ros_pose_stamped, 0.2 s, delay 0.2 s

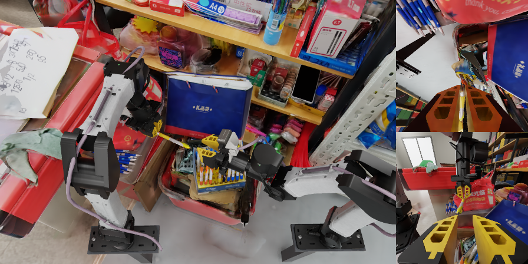R 218 68 200, 44 90 -2, 90 -44 -1, 24. L 288 215 168, -12 -27 -96, 87 -49 3, 6. Camera -158 87 959, 49 0 -87, -1 -100 0
right_pose: {position: {x: 0.2178, y: 0.0680, z: 0.1999}, orientation: {x: -0.606, y: -0.375, z: -0.594, w: 0.373}}
right_gripper: {position: 0.0242}
left_pose: {position: {x: 0.2882, y: 0.2146, z: 0.1681}, orientation: {x: 0.856, y: 0.496, z: -0.120, w: 0.085}}
left_gripper: {position: 0.0060}

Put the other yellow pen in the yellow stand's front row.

right_pose: {position: {x: 0.2180, y: 0.0683, z: 0.1997}, orientation: {x: -0.606, y: -0.376, z: -0.594, w: 0.372}}
right_gripper: {position: 0.0240}
left_pose: {position: {x: 0.2893, y: 0.2140, z: 0.1614}, orientation: {x: 0.820, y: 0.549, z: -0.146, w: 0.078}}
left_gripper: {position: 0.0018}
